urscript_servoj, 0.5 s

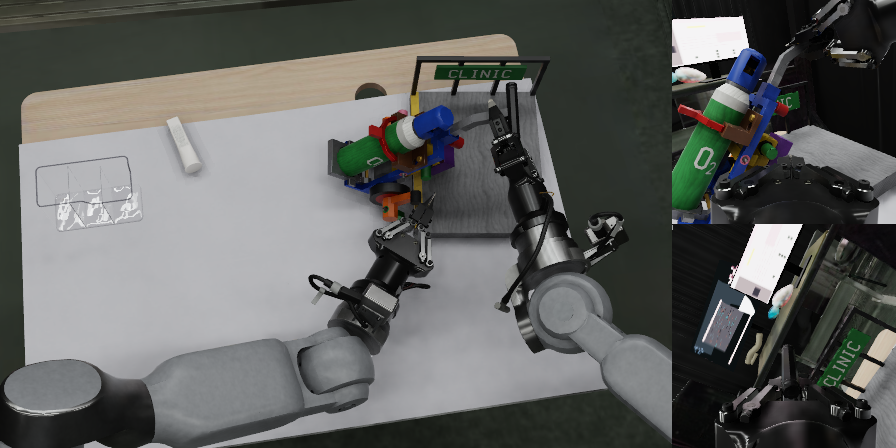R joints -47 37 -10 104 115 28 11, 630 -255 198, 99 9 -12, -7 -44 -89, 15. L joints 4 -73 77 -85 -59 -13 -43, 563 -171 86, 79 -58 -20, -61 -78 -15, 0. Camera 107 29 1270, 35 -5 -94, -14 -99 0
servoj([-0.8184, 0.6447, -0.1776, 1.8113, 2.0059, 0.4916, 0.1879]) # right
rq_move(212) # right
servoj([0.0667, -1.2790, 1.3442, -1.4762, -1.0231, -0.2249, -0.7425]) # left
rq_move(255) # left

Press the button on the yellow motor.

servoj([-0.8704, 0.6632, -0.1089, 1.7991, 2.0041, 0.4554, 0.1598]) # right
rq_move(233) # right
servoj([0.0805, -1.2744, 1.3285, -1.4762, -1.0141, -0.2152, -0.7380]) # left
